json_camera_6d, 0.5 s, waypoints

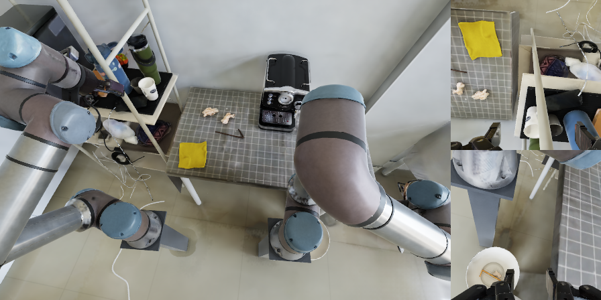R 524 235 783, -37 25 90, -4 -97 25, 42. L -394 -196 697, 7 0 100, -100 -5 7, 88. Camera 930, -4 -49 -87
{"right": {"position": [0.524, 0.235, 0.783], "rotation": [-0.928, -0.062, -0.366, -0.036, -0.967, 0.254], "gripper": 0.042}, "left": {"position": [-0.394, -0.196, 0.697], "rotation": [-0.053, 0.999, 0.002, -0.996, -0.053, 0.070], "gripper": 0.088}}

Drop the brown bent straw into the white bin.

{"right": {"position": [0.493, 0.133, 0.811], "rotation": [-0.705, 0.553, -0.444, -0.681, -0.702, 0.207], "gripper": 0.042}, "left": {"position": [-0.394, -0.196, 0.697], "rotation": [-0.053, 0.999, 0.002, -0.996, -0.053, 0.070], "gripper": 0.088}}
